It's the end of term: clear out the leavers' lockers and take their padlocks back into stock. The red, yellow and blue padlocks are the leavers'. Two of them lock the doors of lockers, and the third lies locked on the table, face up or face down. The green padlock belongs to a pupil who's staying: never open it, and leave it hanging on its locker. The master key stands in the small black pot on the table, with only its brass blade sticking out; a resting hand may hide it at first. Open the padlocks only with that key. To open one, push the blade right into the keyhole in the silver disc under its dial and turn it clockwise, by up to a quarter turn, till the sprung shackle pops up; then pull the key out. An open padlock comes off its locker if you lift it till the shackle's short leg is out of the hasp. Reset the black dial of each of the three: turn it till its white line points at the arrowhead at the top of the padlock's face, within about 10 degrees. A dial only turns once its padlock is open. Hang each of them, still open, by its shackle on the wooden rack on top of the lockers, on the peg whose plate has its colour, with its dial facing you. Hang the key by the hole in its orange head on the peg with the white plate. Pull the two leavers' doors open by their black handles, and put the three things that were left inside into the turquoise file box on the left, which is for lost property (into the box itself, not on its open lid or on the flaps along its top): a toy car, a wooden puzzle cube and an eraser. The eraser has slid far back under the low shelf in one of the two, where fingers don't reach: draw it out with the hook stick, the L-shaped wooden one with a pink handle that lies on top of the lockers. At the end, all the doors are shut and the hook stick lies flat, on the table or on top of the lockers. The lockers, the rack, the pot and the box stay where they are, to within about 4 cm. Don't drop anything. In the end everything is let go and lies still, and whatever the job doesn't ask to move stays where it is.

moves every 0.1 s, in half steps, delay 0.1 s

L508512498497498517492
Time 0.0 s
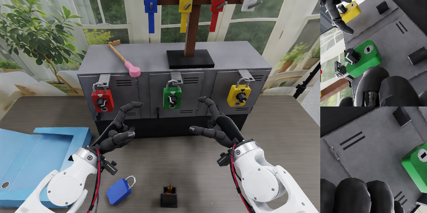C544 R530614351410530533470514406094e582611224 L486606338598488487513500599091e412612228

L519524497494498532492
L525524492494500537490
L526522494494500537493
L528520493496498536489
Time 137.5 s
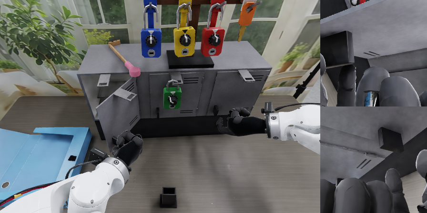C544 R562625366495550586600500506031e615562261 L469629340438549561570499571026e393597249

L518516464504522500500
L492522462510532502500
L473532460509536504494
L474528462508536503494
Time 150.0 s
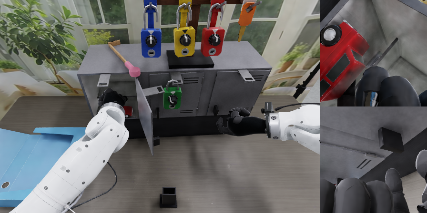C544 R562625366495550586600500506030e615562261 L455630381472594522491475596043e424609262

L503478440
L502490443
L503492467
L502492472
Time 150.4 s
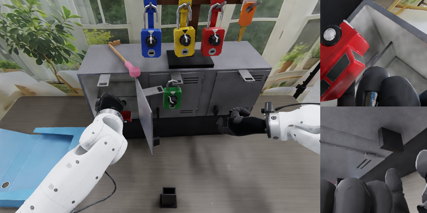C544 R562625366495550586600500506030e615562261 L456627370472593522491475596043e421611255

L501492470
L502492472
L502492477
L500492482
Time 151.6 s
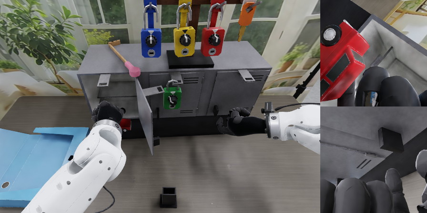C544 R562625366495550586600500506030e615562261 L456626360472593522492475596043e417612248

L498496501
L498494501
L498496501
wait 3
R486506516 L473506491498498501490
R472512534 L446514482
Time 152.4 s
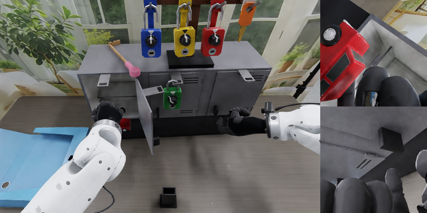C544 R561625366495550586600500506030e614562262 L455626359472593522492474596043e416612247

R464514543 L432522476495498498490
R481508528 L456516484
R493508522 L457512486496498500490
R499512525 L447518480
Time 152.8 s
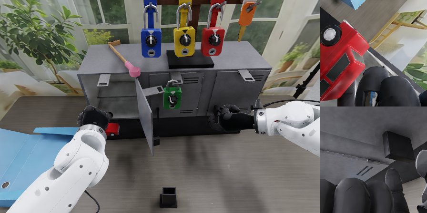C544 R556628373494550586600500507030e610565268 L445629356472594520490477597043e410610241

R494512528 L430522477496498500490
R496508518 L456514484
R499502507501502502485 L456512484496498500490
R499498503501500502485 L447518480
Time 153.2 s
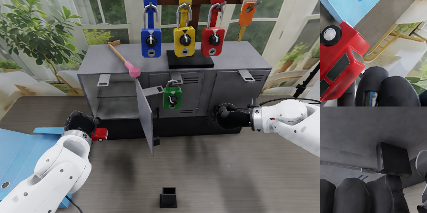C544 R556630377495550586600500506025e607567271 L434632353472595517490479597043e403607236

L430522477496496500490
L456514484
R501498502500502500487 L456512484496498500490
R501498502500502500486 L447518480
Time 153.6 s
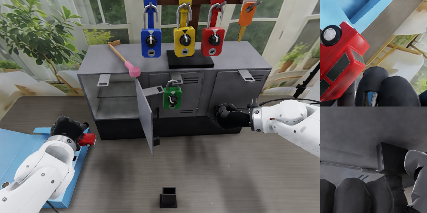C544 R555630376494550586600500507011e607567271 L424635349472595515488481598043e398604230

R505498502 L429522475494498501490
R505498502 L453518483496496500490
R510498484500492500500 L453516483496496502490
R517498467500484500496 L444520479496498500490
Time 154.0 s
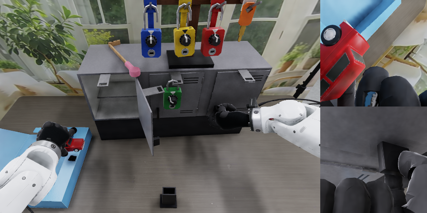C544 R555630376493550586600500508008e607567271 L414638346472595512487484598043e393600225

R519498461502480499496 L427524476494498501490
R513498478502488499496 L453516483
R516498478500490500496 L453516483496498500490
R522498469500484500496 L444520479495498498490
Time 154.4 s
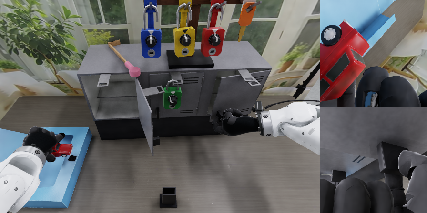C544 R557630369483551585598500520008e609566269 L403641342472596510487486598043e390595221

R527498464502482499496 L426524475494496501490
R517498480502490499496 L453518483
R520498481500488500496 L458526483496498500490
R528498472500482500496 L452540482495498498490
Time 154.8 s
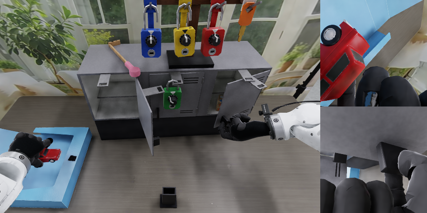C544 R561630362473550582595500531008e610565268 L393644339472596507486488598043e388592218

R532498470500482500496 L439548477493496499490
R533498472501482502496 L461560484e498500501
R536498473503480501496 L480572492
R535498476502480499496 L495576494
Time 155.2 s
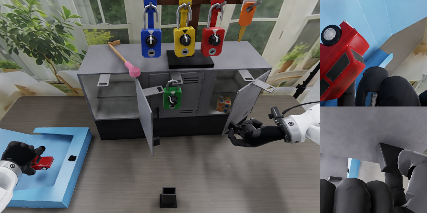C544 R567630355461550577589500545008e610566268 L384654336473596505485490598043e388592217

R520498490500490500514 L498566496
R505498502500500500510 L499558498
R500498504500502500518 L500534500500498500516
R499500503500500500515 L500512500500498500516
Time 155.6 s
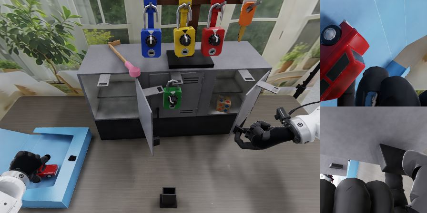C544 R571629353456550575586500551016e608566269 L384666335472596504484491598043e390596219

R497502499500498500507 L501502502500500500510
R494504496
R494502496 L501504497
R496502497e500492504
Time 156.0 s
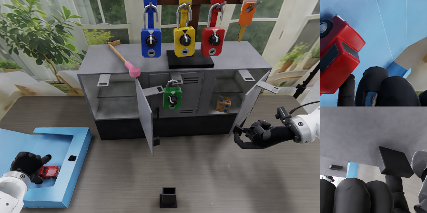C544 R571629353456550575586500551025e609566269 L384666336472596505484491598054e391596219

hold
R521506476501506497500
R537508454503512501500
R538508451500510500500
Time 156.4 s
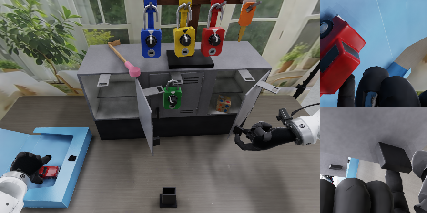C544 R573629351458549577588499548025e611564266 L384667336472596505484491598054e391596219

R507518465500518500500
R485520479505532502500
R477528469504534503500
R476528465504534503500
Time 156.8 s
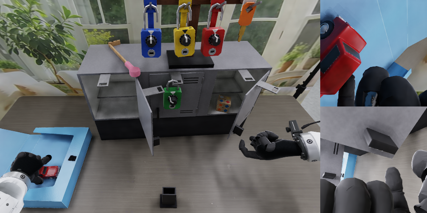C544 R575632346474546585595497531025e617561255 L384667336472596504484491598054e391596219

R473528469504536503495
R469526471504536503495
R463524476504534503500
R461522480502534504500
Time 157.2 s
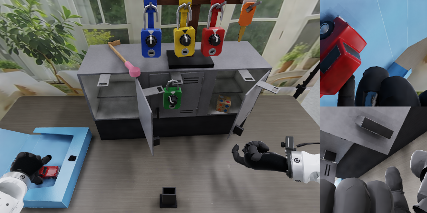C544 R571636343498540591600496504023e621558246 L384667336472596504484491598054e391596219

R455518487502536504500
R451516491503536501500
R438512498503534501494
R434510502503534501494
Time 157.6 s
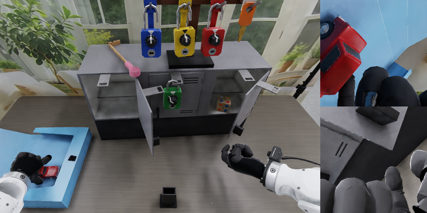C544 R563638344524536590597496476021e620561246 L384667336472596504484491598054e391596219

R429504509503534501500
R424502514501534502500
R448502508499520503500
R458498510501520502500
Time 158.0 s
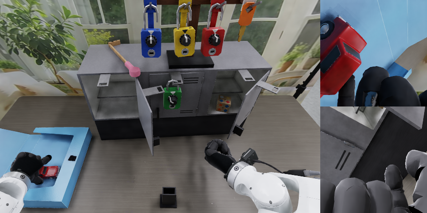C544 R551637348545532583588497453017e615570255 L384667336472596504484491598054e391596219

R466496522501534497500
R457490526502534499495
R472486530502534499495
R500484531502536499500
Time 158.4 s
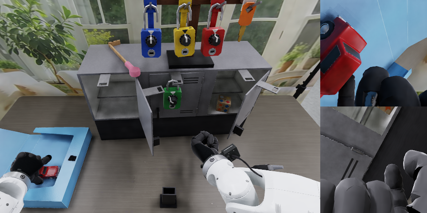C544 R545634353564529571575497433013e607578264 L384667336472596504484491598054e391596219

R514478531503536501500
R536478531502534499500
R547476530502532499500
R538482521502524499500
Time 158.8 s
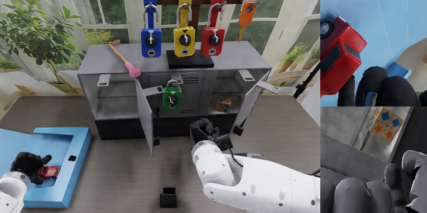C544 R550629360581527552555498416011e599583270 L384667336472596504484491598054e391596219

R532482519502520499500
R536486518500520500500
R534484519500518500500
R525488514499516498500
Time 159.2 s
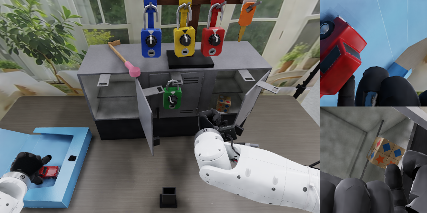C544 R558624364588526539541500409011e597583272 L384667336472596504484491598054e391596219

R521494501499504498500
R516500492
R518504486498494501500
R512508487498494501500
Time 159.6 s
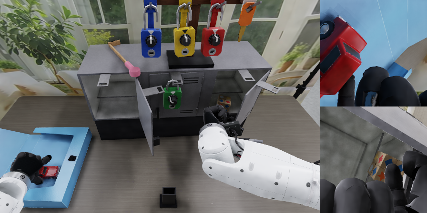C544 R562622365589526537538501407011e599582271 L384667336472596504484491598054e391596219

R513508486497494499500
R511508486497494499500
R512506487
R508508489497496499500
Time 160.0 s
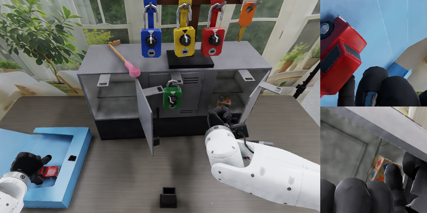C544 R565621363588526540541501409011e602580269 L384667336472596504484491598054e391596219

R503510492
R501510493
R497510495
R497510495
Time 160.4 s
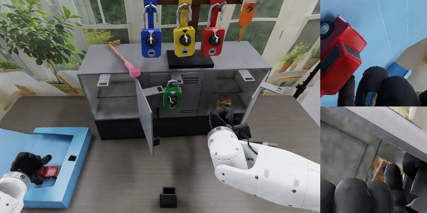C544 R566621363588525541542501409011e604579268 L384667336472596504484491598054e391596219

R497510495
R497510495
R498506496
hold
hold
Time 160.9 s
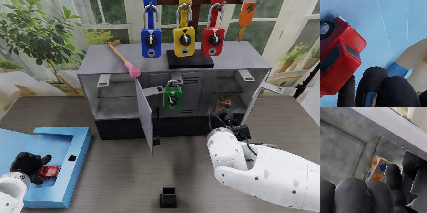C544 R566622362587526541543500409011e604578267 L384667336472596504484491598054e391596219

R520500481500486500500
R539500462500472500500
R554504457499468498500
R549504459499464498500
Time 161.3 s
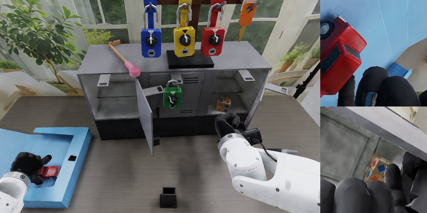C544 R570622358581526553555501416011e611573259 L384667336472596504484491598054e391596219

R550504466499464498500
R553504471499464498500
R554504475498464496500
R558504477498466496500
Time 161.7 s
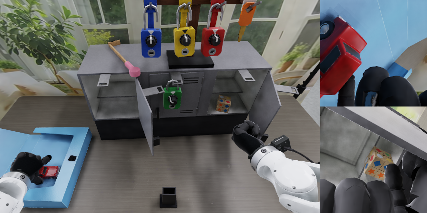C544 R578622352562526574576502435011e620560245 L384667336472596504484491598054e391596219

R559504484499466498500
R562502489499466498500
R566502493500466496500
R565500496500466496500
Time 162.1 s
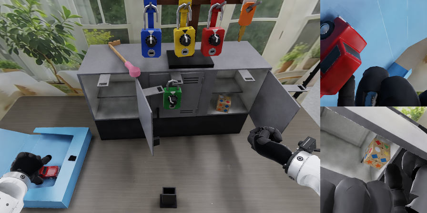C544 R587623349539527588591501459011e623553237 L384667336472596504484491598054e391596219

R564500501501466497500
R564498506501466497500
R513506509502490495500
R462510510505512493500
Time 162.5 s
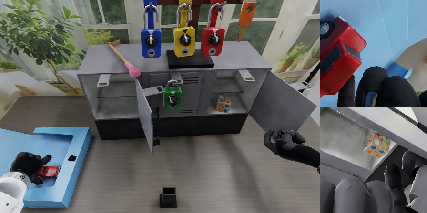C544 R598623348518526595598500481011e622553237 L384667336472596504484491598054e391596219

R436512499502508499500
R446522509503516496500
R455528527504530491500
R440532528504530491506
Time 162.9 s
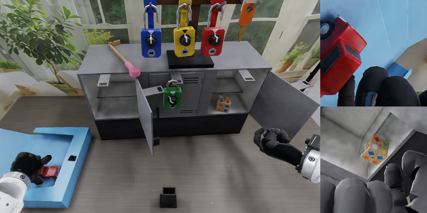C544 R590626352533521592594496468011e622555239 L384667336472596504484491598054e391596219

R440532528504528491506
R446530525504526491500
R453526522504522494500
R462522517503518496500e479548529
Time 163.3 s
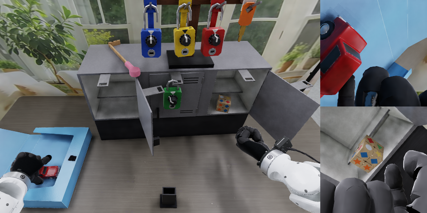C544 R580631358553514583585491447013e619564248 L384667336472596504484491598054e391596219

R478514509501510497500e487532514
R485510510501508497505
R488508513503510496505
R483510511503510496500
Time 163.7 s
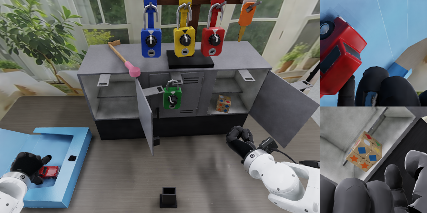C544 R576634360561512578579490440016e616570252 L384667336472596504484491598054e391596219

R487510509501508497500
R487508509501508497500
R491506509501508497500
R488508508501508497500
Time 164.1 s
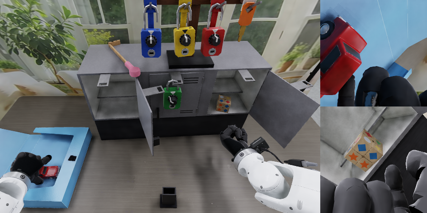C544 R573635362566510575575489435017e613574255 L384667336472596504484491598054e391596219

R492506506501506497500
R495504503
hold
hold
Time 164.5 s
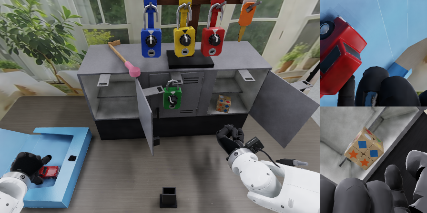C544 R572636363568509573573489433017e611576257 L384667336472596504484491598054e391596219

hold
R501494502500506509507 L500470500
R499484503500512518507 L500440500
R494476505502512521500 L498420505
R493484504503508514500 L500446504
R495484503503508514508 L507448505502504504500
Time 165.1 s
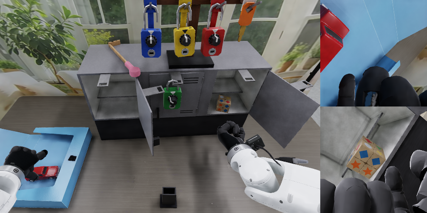C544 R572633364572516567569497427023e611577257 L384657335473596504484491598054e388592217

R495482503501510520508 L513438503500506504500
R494476505502512521500 L515422508503508505500
R495484503500508513500 L510448506505504504500
R495486503500508513507 L517452507504508507500
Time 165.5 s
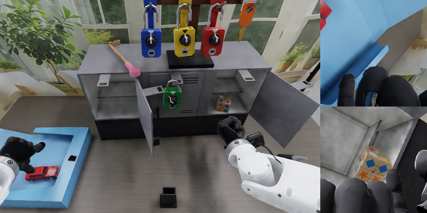C544 R572630364575525562563505422029e611577257 L386645336470595506488490599054e384587216

R497484504500512518507 L527444509504512512500
R494478505502512521500 L532428515505516515500
R495484503503506514500 L522454509503512510500
R496486502503508514507 L522454509505512511500
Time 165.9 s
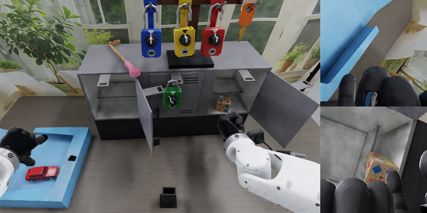C544 R571627365576533556555512418035e610577258 L391635338464593510496488599054e382584216

R499488503498512519507 L530444510505514513500
R495482507500512522500 L537432515505516515500
R496484505503508514500 L523454511505510511500
R496488505502508513508 L525454510505512509500
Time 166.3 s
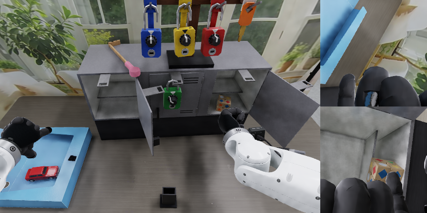C544 R571625366575543550547519414041e610578258 L397625340458589516507485599054e379580218

R496490505498512519508 L530444511505514513500
R495486507499512521500 L538432517505516515500
R496486506502508513500 L526452511505512509500
R498490505500508513507 L527452513506512508495
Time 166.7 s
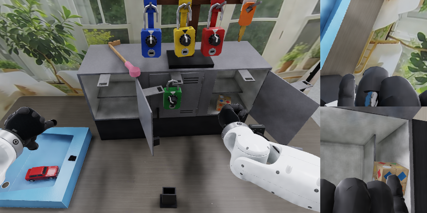C544 R571623366573552544538523410048e609579260 L403615342452585523517484597054e377576220

R496492506499512521507 L536446513505516511495
R497486508502514521500 L542434517506518512500
R496490506502508513500 L528452511506512508500
R499494507500508513507 L529454512506512508500
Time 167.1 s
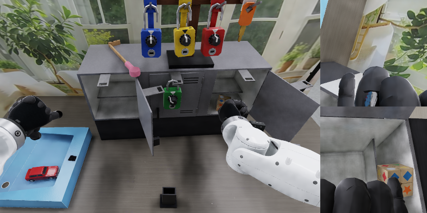C544 R571621367570561538527527408054e607580261 L409605344449581530528482594051e375572224

R499496507498512519507 L539448514507516510500
R501492511499514521500 L547438517507520510500
R499494507500508513500 L532460511505514506500
R498494510502508513506 L533460512505514506500
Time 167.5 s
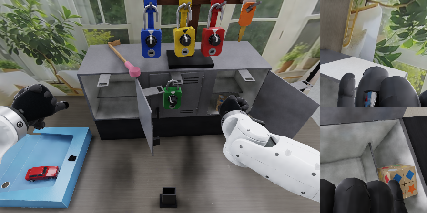C544 R571621368565569532517528405060e606581262 L416596347449577539539481590051e373568228

R499498512500512518505 L544454516506518508500
R498496514499514521500 L550442519509522509500
R501494511500510513500 L533462512507514505500
R500494513503510514500 L536466513507514505496
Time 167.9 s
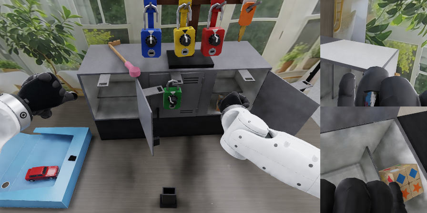C544 R570621370558577527506529404065e604582264 L424588350450572548550479584051e371562234

R499500516501512520500 L550462515507520505500
R498500519501514520500 L555452519508520507500
R500498513502510513500 L535466516506512504500
R498498514500510513500 L544470516506514504500
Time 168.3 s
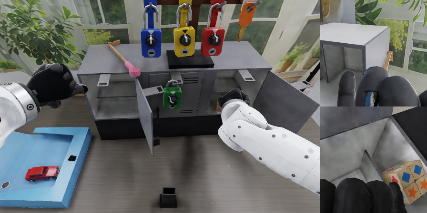C544 R570621373551583523495529405065e602584266 L433581352454569556561479576047e372563239

R500502518500512518500 L554474518507518510500
R498500523504514521500 L566468520509520509500
R499500516502510513500 L543476514505512506500
R499500516500510513500 L547484512504512507500
